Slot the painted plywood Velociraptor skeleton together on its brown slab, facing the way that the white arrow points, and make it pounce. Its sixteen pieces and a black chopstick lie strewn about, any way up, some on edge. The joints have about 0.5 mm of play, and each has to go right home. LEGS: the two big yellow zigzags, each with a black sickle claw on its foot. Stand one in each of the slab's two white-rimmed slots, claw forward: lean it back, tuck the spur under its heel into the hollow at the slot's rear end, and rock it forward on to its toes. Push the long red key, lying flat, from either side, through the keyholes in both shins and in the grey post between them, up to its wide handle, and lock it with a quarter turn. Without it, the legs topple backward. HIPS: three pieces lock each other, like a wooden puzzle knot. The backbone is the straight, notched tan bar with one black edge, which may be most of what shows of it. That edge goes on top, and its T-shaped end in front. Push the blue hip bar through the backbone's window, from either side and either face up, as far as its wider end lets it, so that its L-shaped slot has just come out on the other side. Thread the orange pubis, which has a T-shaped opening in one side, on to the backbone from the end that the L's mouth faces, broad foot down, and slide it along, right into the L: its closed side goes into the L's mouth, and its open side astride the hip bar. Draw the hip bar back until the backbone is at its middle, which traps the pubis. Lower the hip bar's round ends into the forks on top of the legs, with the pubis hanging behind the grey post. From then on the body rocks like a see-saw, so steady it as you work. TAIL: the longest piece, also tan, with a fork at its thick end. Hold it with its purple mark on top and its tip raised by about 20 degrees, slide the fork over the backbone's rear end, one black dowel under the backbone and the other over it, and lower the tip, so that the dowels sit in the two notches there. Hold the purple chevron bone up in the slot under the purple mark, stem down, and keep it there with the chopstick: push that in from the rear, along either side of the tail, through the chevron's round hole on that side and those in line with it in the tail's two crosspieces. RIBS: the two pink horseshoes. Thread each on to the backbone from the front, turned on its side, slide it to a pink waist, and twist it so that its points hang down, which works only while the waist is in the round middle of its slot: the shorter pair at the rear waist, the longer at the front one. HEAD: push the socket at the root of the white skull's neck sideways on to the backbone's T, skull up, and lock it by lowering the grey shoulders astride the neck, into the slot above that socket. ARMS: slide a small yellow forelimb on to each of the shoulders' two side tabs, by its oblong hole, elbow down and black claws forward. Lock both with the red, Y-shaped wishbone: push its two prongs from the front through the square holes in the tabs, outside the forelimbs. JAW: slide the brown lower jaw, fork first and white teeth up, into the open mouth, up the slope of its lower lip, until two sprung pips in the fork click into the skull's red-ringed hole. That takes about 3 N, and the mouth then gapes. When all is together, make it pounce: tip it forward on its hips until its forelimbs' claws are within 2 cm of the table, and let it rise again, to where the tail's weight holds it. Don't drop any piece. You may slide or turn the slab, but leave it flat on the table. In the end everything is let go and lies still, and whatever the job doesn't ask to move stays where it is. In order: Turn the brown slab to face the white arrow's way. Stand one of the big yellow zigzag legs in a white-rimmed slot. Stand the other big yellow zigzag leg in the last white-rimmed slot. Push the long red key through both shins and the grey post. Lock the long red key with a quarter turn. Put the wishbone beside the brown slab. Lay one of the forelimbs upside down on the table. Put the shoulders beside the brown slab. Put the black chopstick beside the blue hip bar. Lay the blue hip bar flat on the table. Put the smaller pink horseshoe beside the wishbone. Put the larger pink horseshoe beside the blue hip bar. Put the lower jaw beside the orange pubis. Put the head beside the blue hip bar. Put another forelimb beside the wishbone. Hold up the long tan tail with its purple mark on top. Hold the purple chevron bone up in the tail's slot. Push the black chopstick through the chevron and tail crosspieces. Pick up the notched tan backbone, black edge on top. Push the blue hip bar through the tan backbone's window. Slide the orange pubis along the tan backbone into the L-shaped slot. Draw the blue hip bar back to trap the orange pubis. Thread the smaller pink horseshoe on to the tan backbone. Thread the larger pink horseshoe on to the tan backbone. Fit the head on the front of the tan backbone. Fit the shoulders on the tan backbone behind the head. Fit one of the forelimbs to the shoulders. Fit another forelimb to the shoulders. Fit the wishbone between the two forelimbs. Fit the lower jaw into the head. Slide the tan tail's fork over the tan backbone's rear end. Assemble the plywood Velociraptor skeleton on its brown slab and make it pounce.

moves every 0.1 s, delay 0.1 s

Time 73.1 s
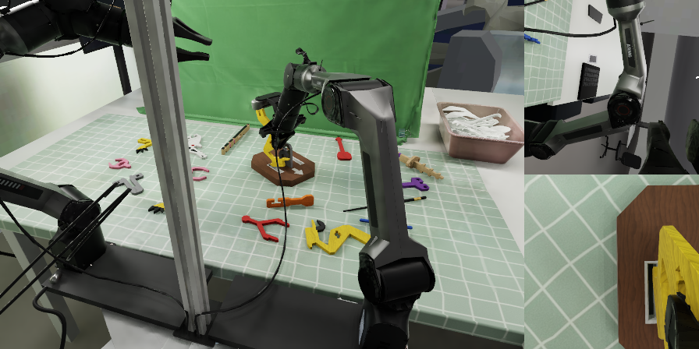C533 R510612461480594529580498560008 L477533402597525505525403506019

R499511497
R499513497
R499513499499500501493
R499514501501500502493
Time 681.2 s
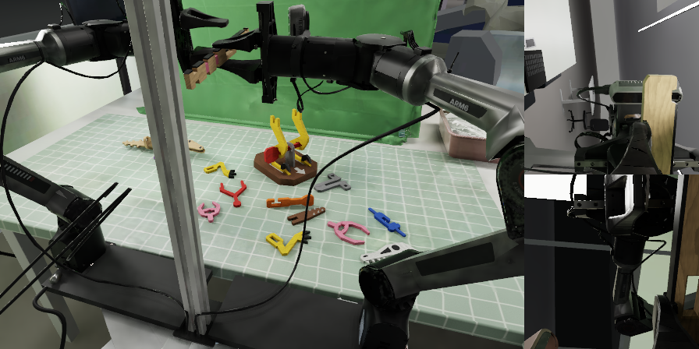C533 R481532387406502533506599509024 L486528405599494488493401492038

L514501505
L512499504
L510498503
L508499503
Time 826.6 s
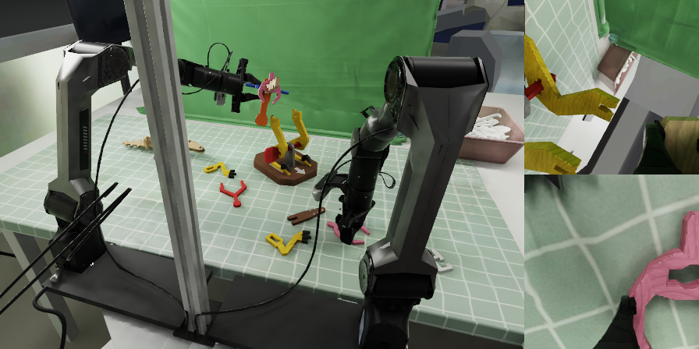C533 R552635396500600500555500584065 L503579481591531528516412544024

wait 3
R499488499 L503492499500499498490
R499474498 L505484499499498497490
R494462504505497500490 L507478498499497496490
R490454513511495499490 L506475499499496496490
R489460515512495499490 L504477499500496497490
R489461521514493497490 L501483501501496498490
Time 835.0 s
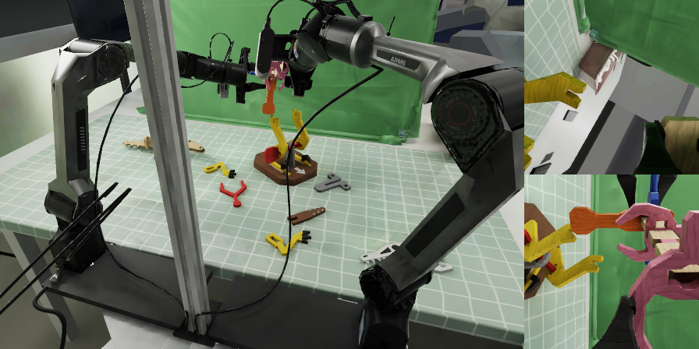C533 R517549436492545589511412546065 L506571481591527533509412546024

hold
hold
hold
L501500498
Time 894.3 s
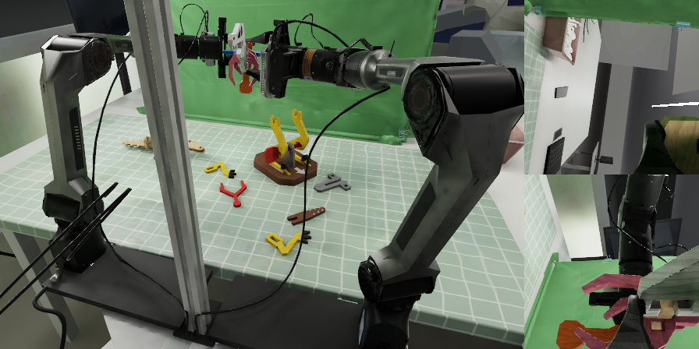C533 R491542431420505560500400508056 L494549478598507519505401510023

hold
hold
R498499500
R497499500
R498499500
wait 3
R499499500
R498499501
R498499500
hold
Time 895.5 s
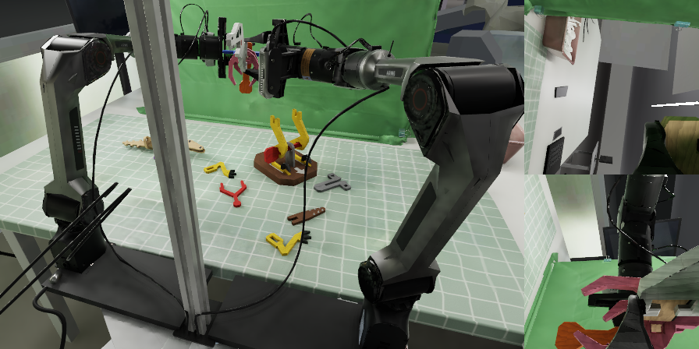C533 R490541431420505560500400508056 L494549478598507519505401511023

hold
hold
R499500501500497502490
R498500503500495504490
R497500502500493505490
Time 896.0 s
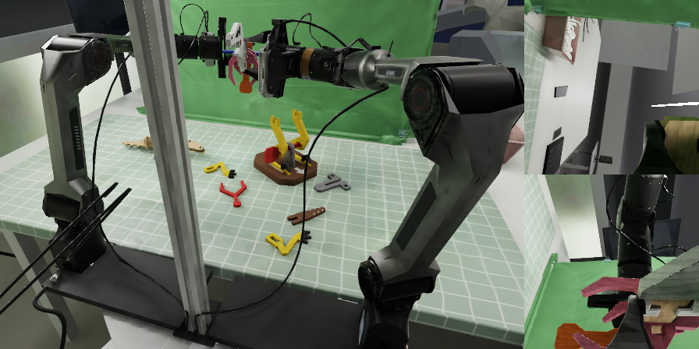C533 R490541431420504559501400508056 L494549478598507519505401511023

R497500501500493504490
R499500501500496503490
hold
hold
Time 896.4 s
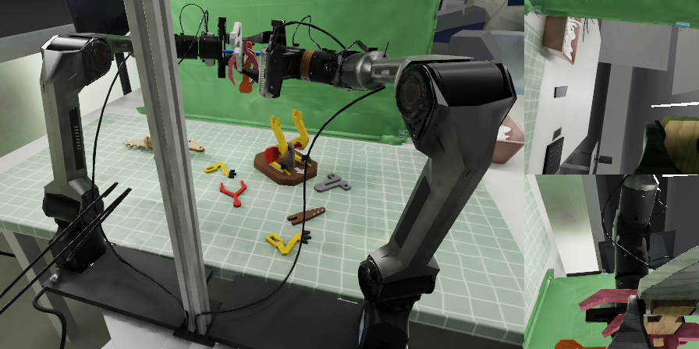C533 R488541432416501554504400508056 L494549478598507519505401511023

R502500501
R502501501
R502500501
hold
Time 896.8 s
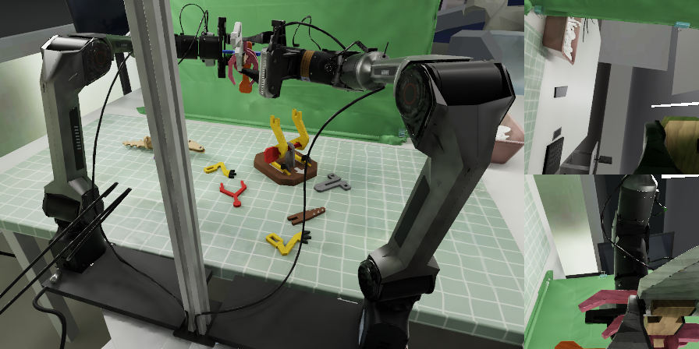C533 R488541432416500554505400508056 L494549478598507519505401511023

hold
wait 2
R502501500
R503501501
R503501500
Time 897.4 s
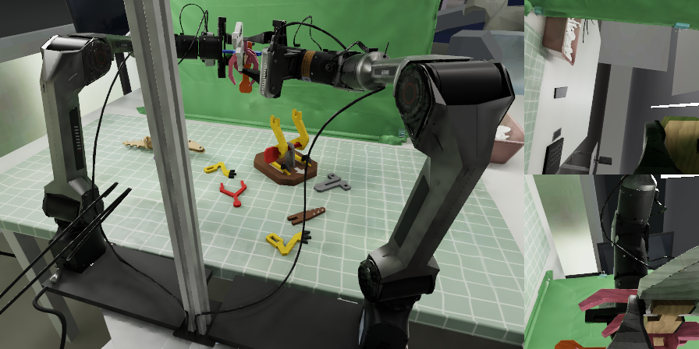C533 R489541432416500554505400508056 L494549478598507519505401511023

R502501500
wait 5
R500502500
R499503500
R499502500
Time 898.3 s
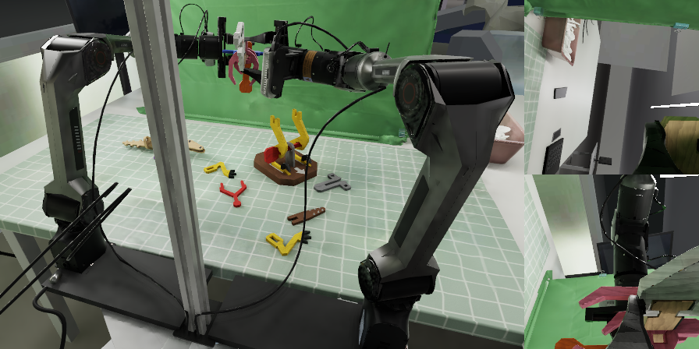C533 R489541432416500554505400508056 L494549478598507519505401511023

hold
hold
hold
R499501500500500500514
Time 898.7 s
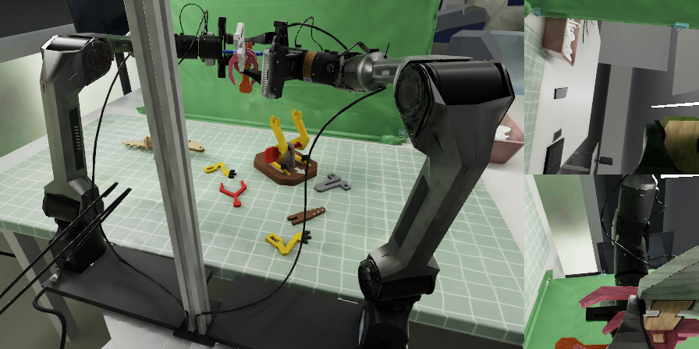C533 R489541432416500554505400508056 L494549478598507519505401510023

R499501500500500500512
R499501500500500500510
R499502500
R499502500
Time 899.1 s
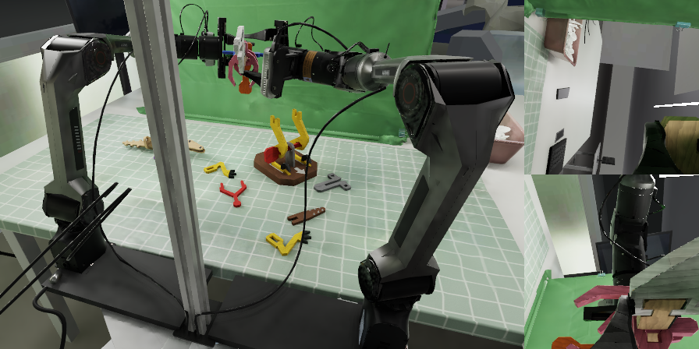C533 R489541432416499554506400508066 L494549478598507519505401510023

R499502500
R505502497
R510502494
R513500492
R510497492
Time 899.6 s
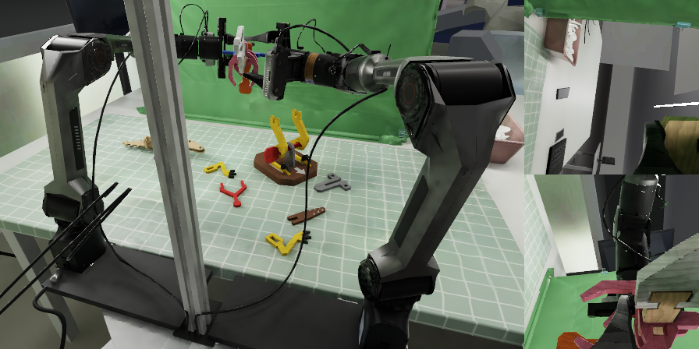C533 R491542432416500554505401509066 L494549478598507519505401510023

R508497492
R507498492
R508498492
R508498491
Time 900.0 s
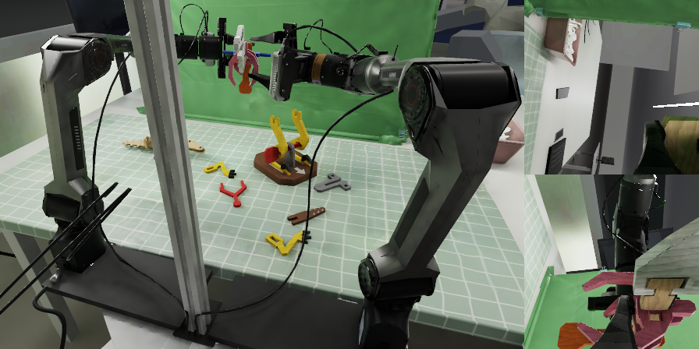C533 R494542430416500555505400508066 L494549478598507519505401510023

R508498491
R507498492
R505498494
R502498495
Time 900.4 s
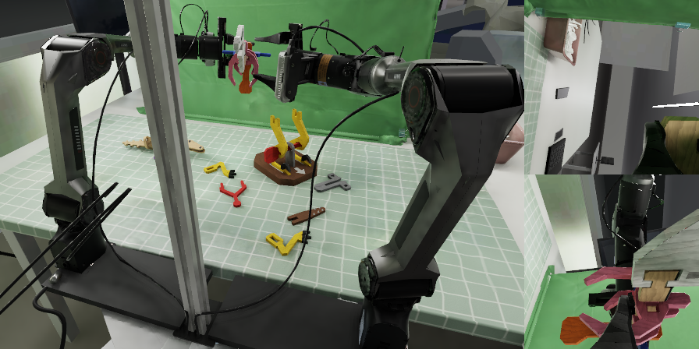C533 R496542429416500554505400508066 L494549478598507519505401510023

R501498496
R501498496
R501498496
R501498496
R500498497
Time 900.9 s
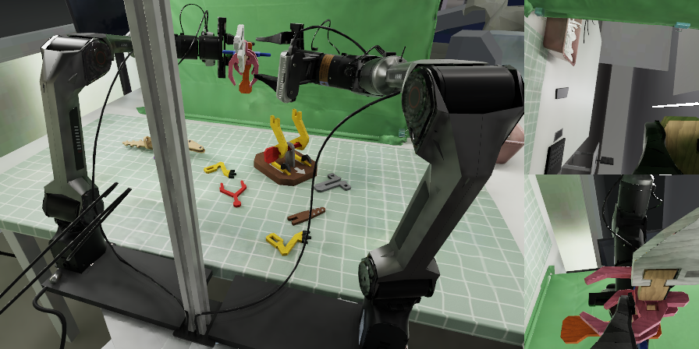C533 R496542428416500554505400508066 L494549478598507519505401510023

R500499498
hold
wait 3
R509507502496502501500 L494486500499497500490
R519513505492504502500 L488472499499495500490
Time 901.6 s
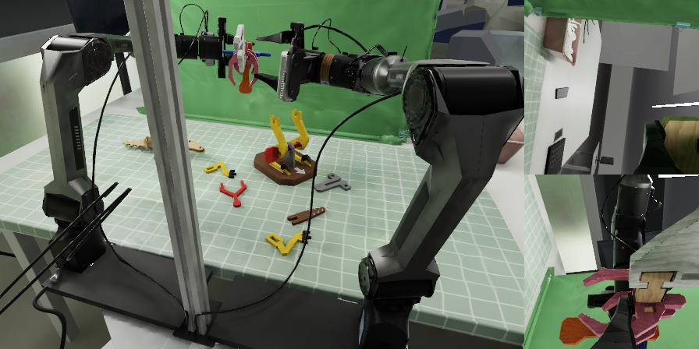C533 R497542428416500554505400508066 L494549478598507519505401511023

R517512505493504502500 L488473499500495500490
R517518510490505503500 L485468499502493500490
R518524516487506504500 L483467499502492500490
R517525517487506504500 L484470501502492501490
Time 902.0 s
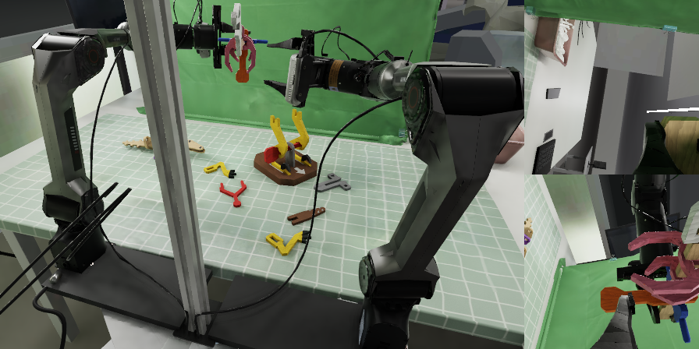C533 R503546430419503558509402517066 L491541477597506523503401513023

R519530520484507504500 L486469503502490500490
R521534522483508505500 L488470506502488499490
R520531520485508504500 L490474507502489499490
R522534520484509504500 L494478512502487499490
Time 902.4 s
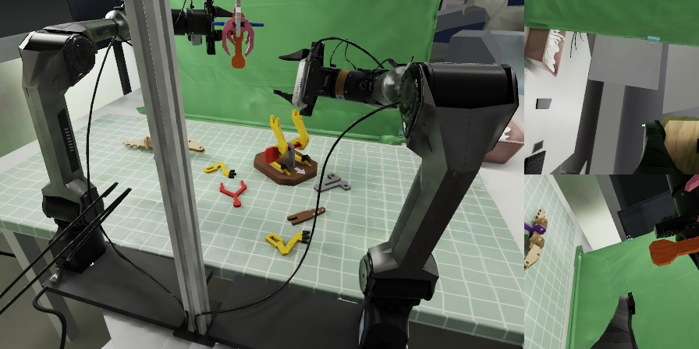C533 R509554435422508563515406531066 L487532477595505530501401514023

R524535520483510505500 L499482515502486498490
R522532518485509504500 L501486514502487499490
R523535517484510505480 L503488515502487498490
R525537516484510505480 L503487516502486498490
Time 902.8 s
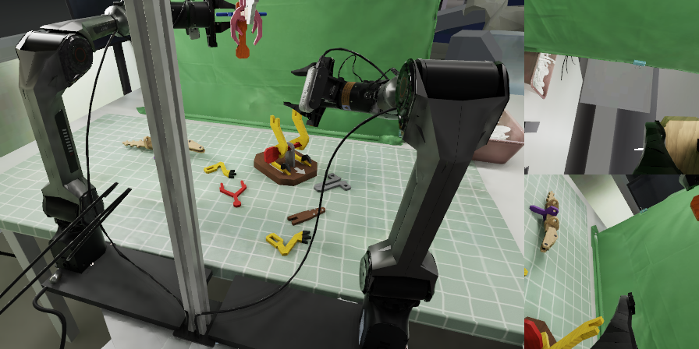C533 R516563439428514568524413543062 L488529481591504541497401514023

R522533514485509505490 L502488514502488498490
R524534513485510505500 L502489515502487497490
R526536512484511506500 L503490516502486497490
R523533510486509505500 L503492514502487498490
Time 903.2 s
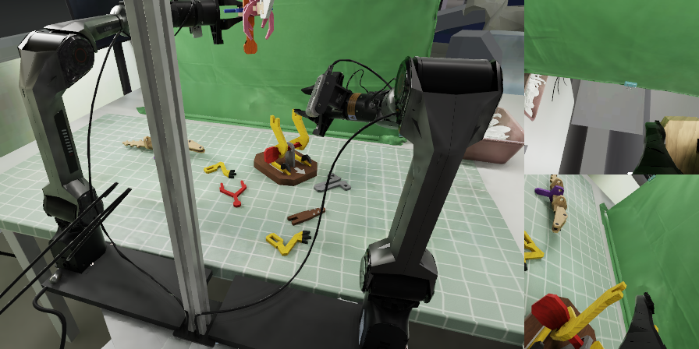C533 R523572443433521572533422554047 L489527485586501552493401514023

R524535509485510506500 L503494515502486498490
R525537508484511507500 L503496516501485497490
R522532507486509505500 L502497515501487498490
R524534506486510506500 L502500515500487498490
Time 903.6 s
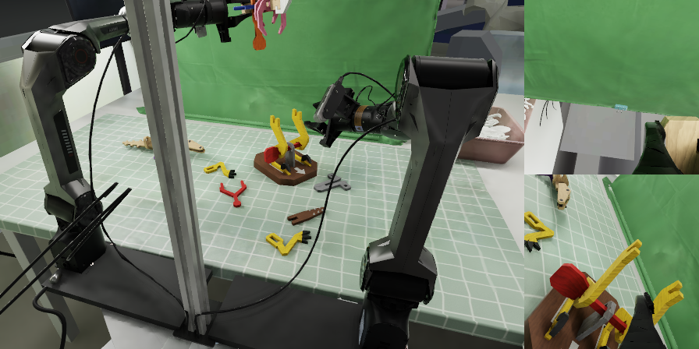C533 R530582445439528574544434561047 L492526488578499562489401513023

R526536505485511507500 L502501515500486499490
R522533503487509506500 L501500512501487499490
R523534502486510506500 L500500510501486499490
R525536501485511507500 L499500510501485499490
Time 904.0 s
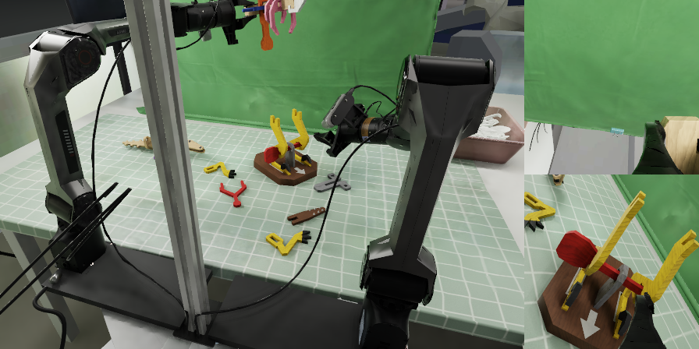C533 R537591445444534576555446564047 L493527492570499571485402513023

R521531500487510506500 L499501508501487500490
R522534498486511507500 L498503508501487500490
R523537497485511508500 L498502507501485500490
R520532497487510506500 L498500505501488499490
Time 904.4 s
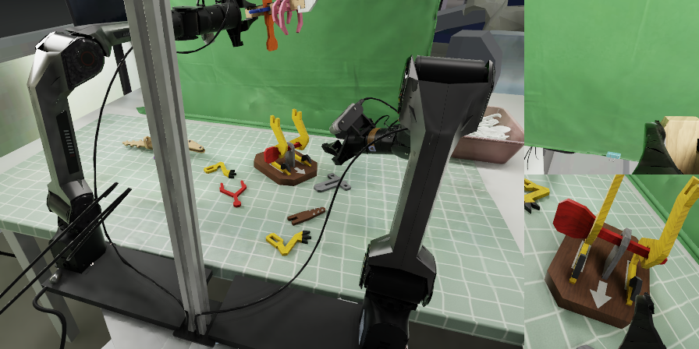C533 R544600445450541576565460564047 L494529494560499580482402513023

R521533496487511507500 L497500503502487500490
R523536493486512508500 L495500502502485500490
R519530495488510506500 L495499501502487501490
R520532493487511507500 L494501500502486501490
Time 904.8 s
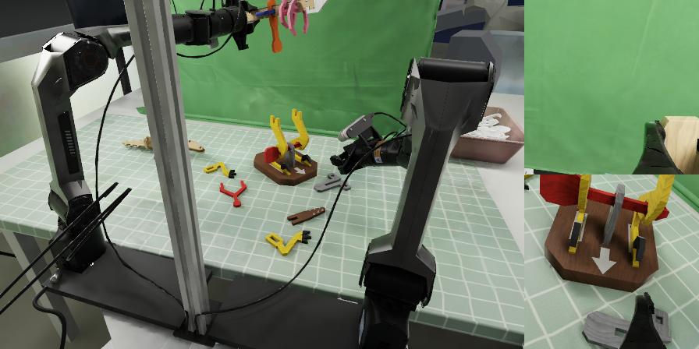C533 R551609443455547576575475561047 L495531494550500587480403511023

R521535490486512508500 L493502498502485501490
R517530491488510507500 L493501499502487501490
R518532489487511507500 L493502496502486501490
R518532489487511508500 L492502495502486501490
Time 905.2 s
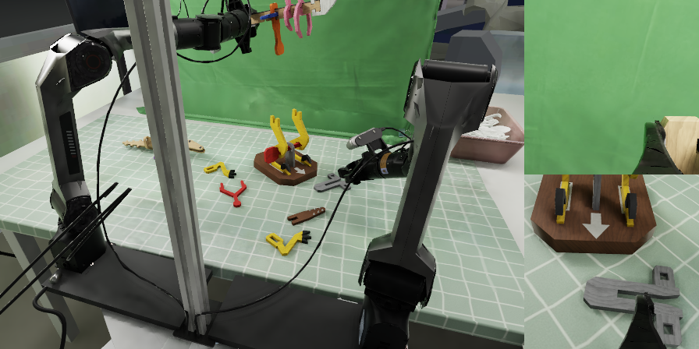C533 R556618440459553574583489554047 L494533493539500592479403509023

R516528490489510507500 L492501495502488501490
R510520493492506504500 L491502492501486501490
R504511497496502501500 L489504488501484501490
R501508498 L488504485501483502490
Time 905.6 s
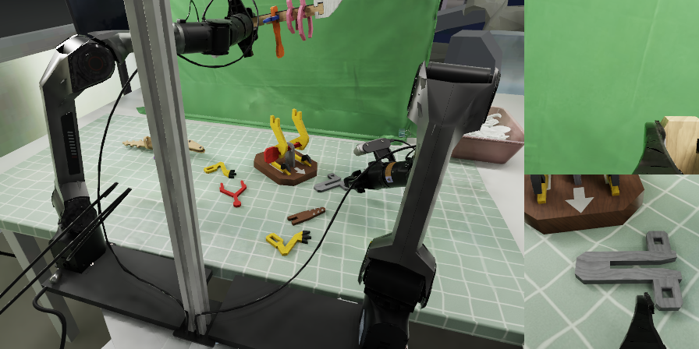C533 R561624437462557573588500547047 L493535491527501596477403507023

R501507499 L488502486502485502490
R501507499 L489501488502487502490
R501507499 L491499492502490502490
R501506499 L492499492502492503490
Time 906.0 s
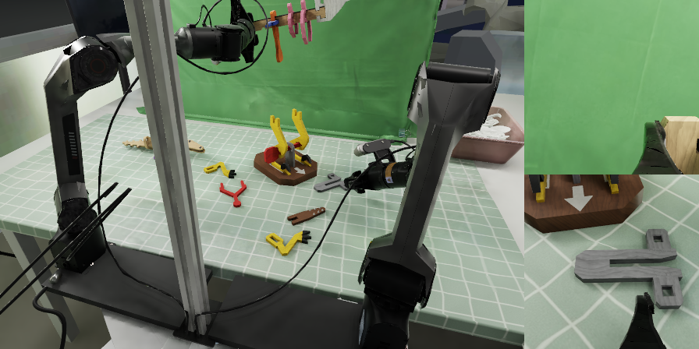C533 R561624437462558572589501546047 L491537486513502599477403505023

R501503499 L492497492502493503490
L492496492503493502490
L493497491503492502490
L493497491503493503490
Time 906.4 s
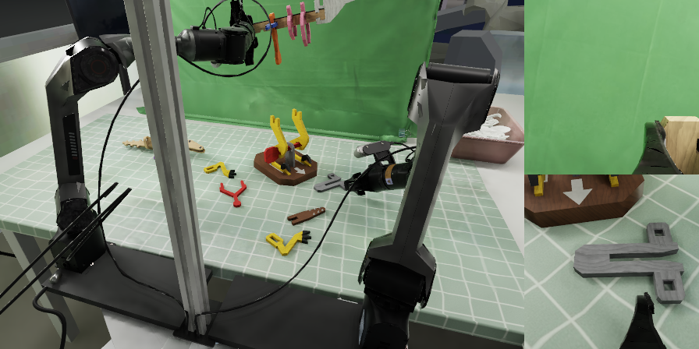C533 R561626437462559572589501546047 L489538484507502600477403504023

L494497494503494503490
L495495497503496502490
L496495499503497502490
L497495499503498502490
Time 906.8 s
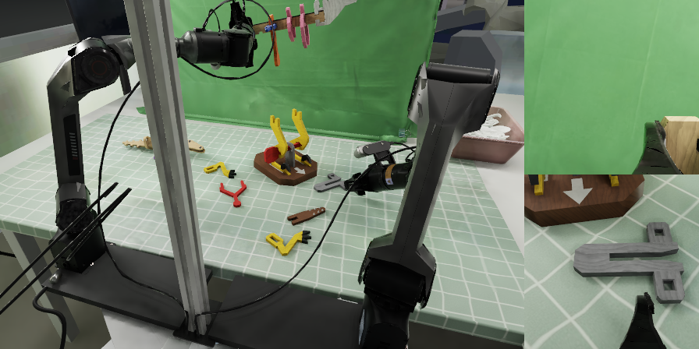C533 R561626437462559572589501547047 L488539482503502600478403503023

L497494499503498502490
L497494499503498502490
L498495499502498502490
L499495499
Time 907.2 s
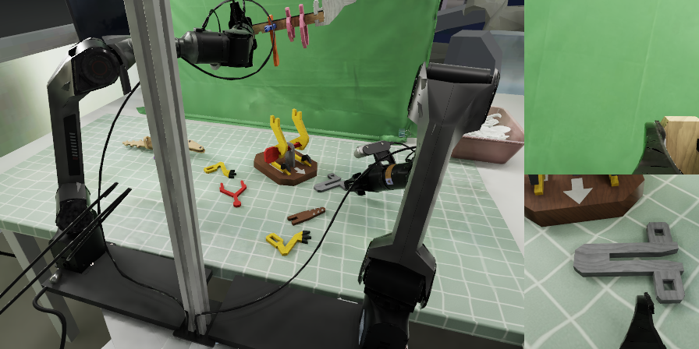C533 R561626437462559572588501547047 L488538482502502600478402502023

L500496499
L500496500
L500497500
hold
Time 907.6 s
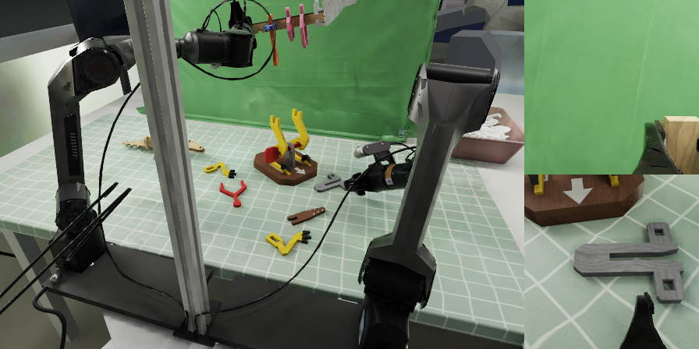C533 R561626437462559572588501547047 L488538482501501600479402501023

hold
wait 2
R496506507
R494511512
R494510512
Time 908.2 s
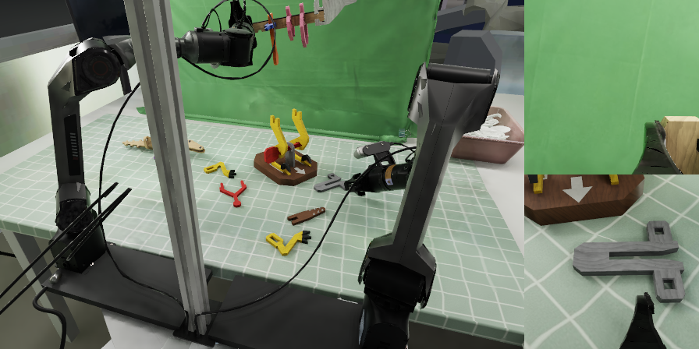C533 R561627437462559571588501547047 L488537482501500600479402501023

R494509513
R495507513
R496507513
R497506512
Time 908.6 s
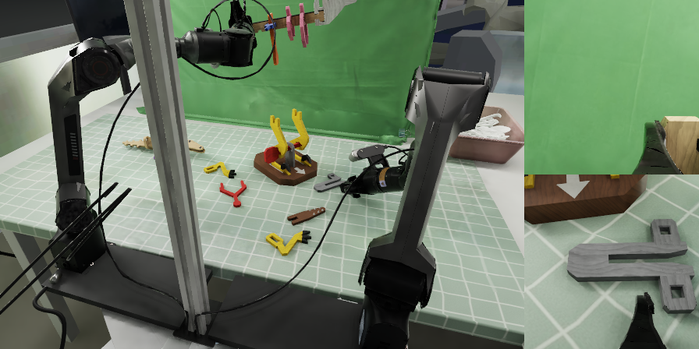C533 R559630440462559571588501547047 L488537482501500600479402501023

R497504509
R497504508
R497505507
R497506507
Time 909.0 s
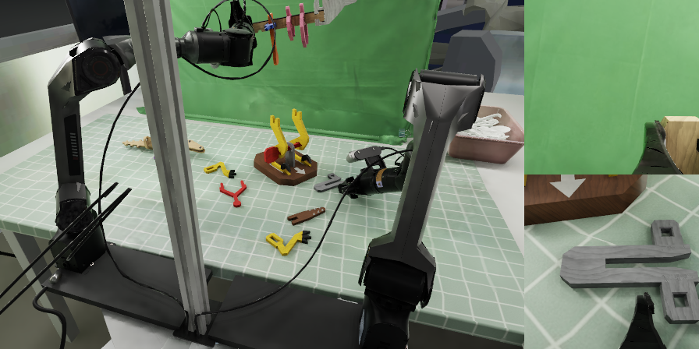C533 R559632442462559571588501547047 L488537482501500600479402501023

R497505506
R498503505
R498501504
R498501503
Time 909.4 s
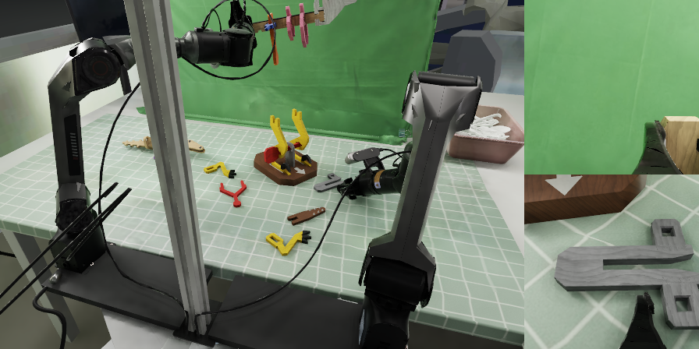C533 R558634443463559572589500546047 L488537482501500600479402501023

R498501502
R498501502
R498501501
R498501501
hold
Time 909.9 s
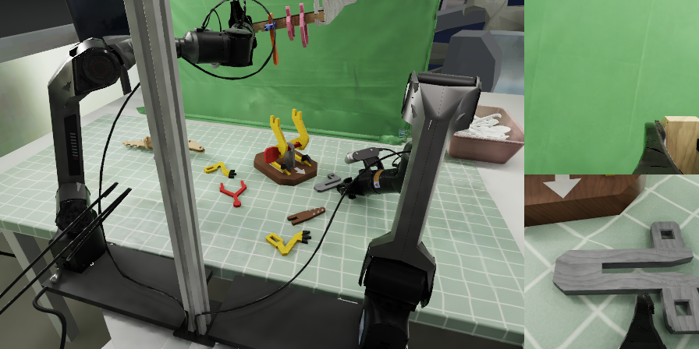C533 R558634444462559572589500546047 L488537482501500600479402501023

hold
hold
hold
R500501499500500500460
R500501499500500500460
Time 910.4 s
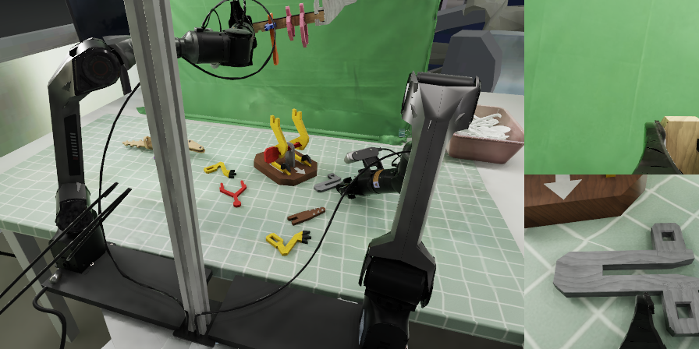C533 R558634444462558572589500546040 L488537482501500600479402501023

R501501499500500500468
R501501499500501500480
R500501499500501500480
R500501499500500500480
